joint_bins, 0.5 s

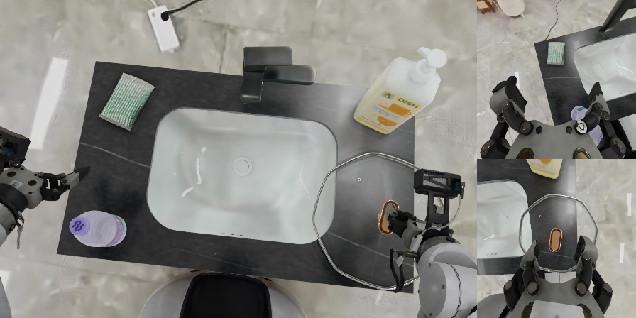R joints -103 -74 106 -139 -70 5 85, 328 -327 146, 55 -3 -83, -6 -100 -1, 73. L joints 108 -81 -123 -133 52 -31 -61, 356 350 204, 79 -20 -58, -26 -97 -1, 121. Camera 231 -4 900, 21 2 -98, 11 -99 0

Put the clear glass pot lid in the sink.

127 175 101 133 131 196 135 152 128 128 128 128 128 128 128 255
